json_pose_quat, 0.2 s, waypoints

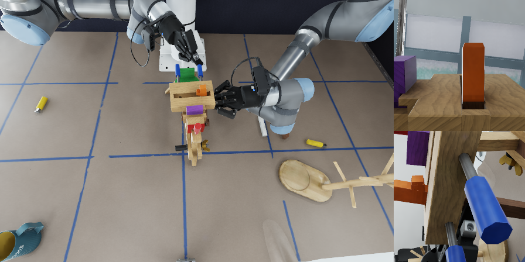R 375 57 298, 74 60 -30, -24 -18 -95, 0. L 504 76 256, 4 -99 -14, -99 -6 10, 15. Camera 807 5 703, -41 7 -91, 6 100 5
{"right": {"position": [0.375, 0.057, 0.298], "rotation": [0.537, -0.726, 0.351, -0.249], "gripper": 0.000}, "left": {"position": [0.504, 0.076, 0.256], "rotation": [0.477, 0.571, -0.493, 0.450], "gripper": 0.015}}

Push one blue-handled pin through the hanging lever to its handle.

{"right": {"position": [0.378, 0.057, 0.298], "rotation": [0.537, -0.725, 0.351, -0.249]}, "left": {"position": [0.504, 0.074, 0.255], "rotation": [0.472, 0.575, -0.497, 0.447], "gripper": 0.000}}
